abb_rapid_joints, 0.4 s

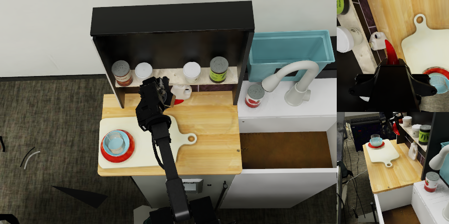R joints 15 5 5 -13 65 126, 358 67 154, 32 -9 -94, -90 28 -33, 21. Camera -1 0 937, 39 7 -92, 1 -100 -7
MoveAbsJ [14.8,4.7,5.1,-12.6,64.5,126.0], vmax, fine, tool0;
g_MoveTo 21.1;

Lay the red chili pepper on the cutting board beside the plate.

MoveAbsJ [17.6,3.4,18.6,-11.1,51.0,119.0], vmax, fine, tool0;
g_MoveTo 0.0;
